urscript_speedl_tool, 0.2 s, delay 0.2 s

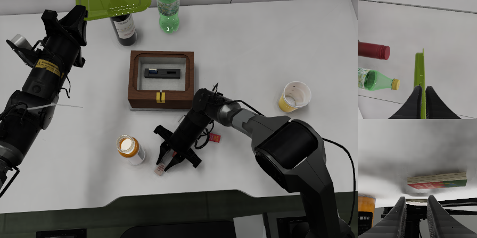R -38 843 104, -51 65 -56, 75 2 -66, 20. L -195 538 360, 26 13 96, -8 -99 15, 3. Camera 862, 0 97 26, 100 0 0

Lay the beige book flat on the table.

speedl(in_tool([0.000, -0.003, -0.001, 0.00, 0.00, 0.00]), a=5) # right
rq_move(234) # right
speedl(in_tool([0.000, 0.000, 0.000, 0.00, 0.00, 0.00]), a=5) # left
rq_move(255) # left
